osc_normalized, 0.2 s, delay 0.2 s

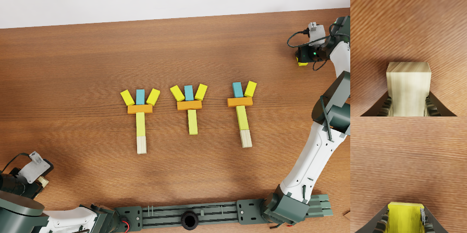R 559 -483 14, 54 4 -84, 6 -100 -1, 29. L 112 490 13, 0 0 -100, -60 -80 0, 29. Camera 54 31 787, 33 -1 -94, -6 -100 -1

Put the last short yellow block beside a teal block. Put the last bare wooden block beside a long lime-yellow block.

[-0.060, 0.060, 0.052, 0.016, 0.067, 0.009, 1.00, 0.012, -0.042, 0.132, -0.013, 0.012, 0.012, 1.00]
